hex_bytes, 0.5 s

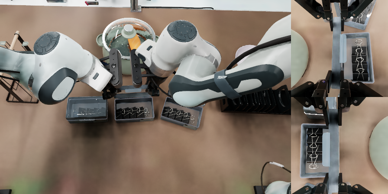R 41 727 412, -19 98 12, -11 -14 98, 19. L -78 720 402, 40 90 16, 8 14 -99, 19. Camera 863, 4 89 45, 100 -4 0

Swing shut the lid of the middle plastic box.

7FD7037F556980578FFFF7F68F180EA1480090AFFD
